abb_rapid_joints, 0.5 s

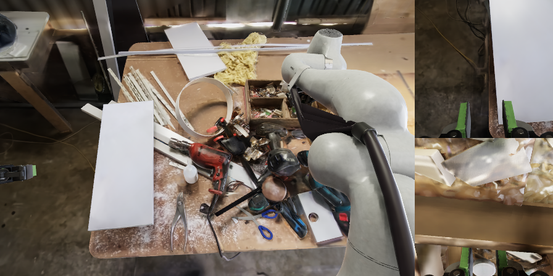R joints -7 52 -4 -70 2 117 -15, 719 -439 53, -9 -1 -100, 9 -100 0, 25. L joints 6 -62 7 -160 1 125 9, 348 367 381, 46 0 -89, 2 -100 1, 34. Camera 132 -32 886, 48 -2 -88, -5 -100 0
T_ROB_R: MoveAbsJ [-7.4,52.3,-4.2,-70.1,2.0,116.7,-15.2], vmax, fine, tool0;
T_ROB_R: g_MoveTo 25.2;
T_ROB_L: MoveAbsJ [5.8,-61.9,6.7,-160.3,1.4,125.1,9.1], vmax, fine, tool0;
T_ROB_L: g_MoveTo 33.6;

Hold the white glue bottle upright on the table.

T_ROB_R: MoveAbsJ [-1.5,38.3,-4.4,-81.8,-6.7,113.1,-17.7], vmax, fine, tool0;
T_ROB_R: g_MoveTo 24.7;
T_ROB_L: MoveAbsJ [3.3,-59.5,5.0,-159.9,0.9,125.4,9.2], vmax, fine, tool0;
T_ROB_L: g_MoveTo 33.8;
